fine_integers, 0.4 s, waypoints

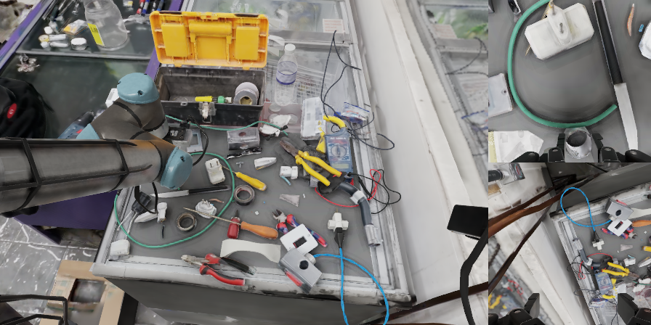R 378 -223 427, 48 1 -88, -1 100 1, 88. L 498 382 20, 0 0 -100, -95 -31 0, 32. Camera 145 -6 768, 51 22 -83, 40 -92 0
37830,-22285,42715,-131,26402,105,8759,49788,38218,2005,-25408,18464,21,3177

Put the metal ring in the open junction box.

37831,-22286,42721,-131,26401,105,8760,49826,38260,5047,-25397,18473,9,17
